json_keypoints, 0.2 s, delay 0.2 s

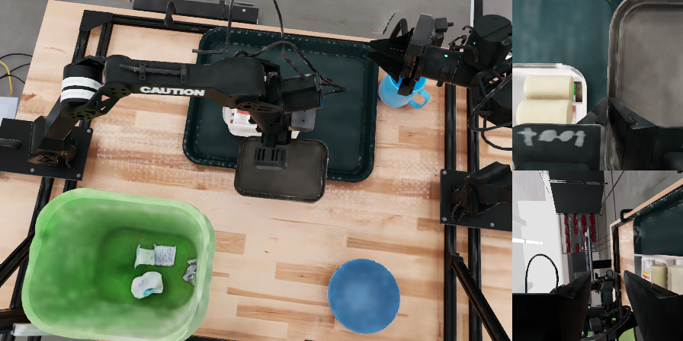R 215 -182 256, 26 94 -21, -5 -21 -98, 31. L 66 -35 141, 0 -32 -95, -100 2 0, 2. Camera -222 -1 953, 25 2 -97, 12 -99 1
{"right": {"points": [183.5, -294.8, 281.2, 216.1, -176.6, 280.3, 213.3, -187.1, 230.8]}, "left": {"points": [65.8, 3.8, 254.8, 54.8, -34.6, 141.1, 76.3, -35.1, 141.2]}}

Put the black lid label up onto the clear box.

{"right": {"points": [183.4, -294.8, 281.2, 216.0, -176.7, 279.8, 213.2, -187.0, 231.1]}, "left": {"points": [206.5, 50.8, 307.5, 197.4, 12.8, 193.6, 217.4, 12.4, 193.8]}}
